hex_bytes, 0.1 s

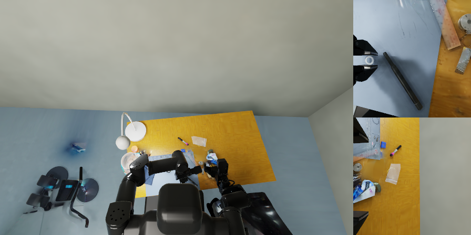R 257 1154 272, -9 62 78, 99 1 11, 107. L 62 1371 201, 0 100 0, 29 0 -96, 16. Camera 1391, 2 89 45, 100 -2 0

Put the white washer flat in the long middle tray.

8008008008008008000007FD75A7AB8247FC802E36
